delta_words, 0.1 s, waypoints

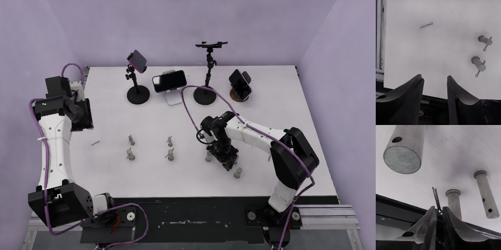R 155 902 362, 7 99 -7, 79 -2 61, 6. L -360 738 447, -11 87 49, 98 0 21, 30. Camera 960, 0 85 52, 100 0 0

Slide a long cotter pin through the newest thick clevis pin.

R left 23 up 13 away 17 tipaway 4 cw 2 tipleft 3 close 6 L right 0 tipaway 0 open 1
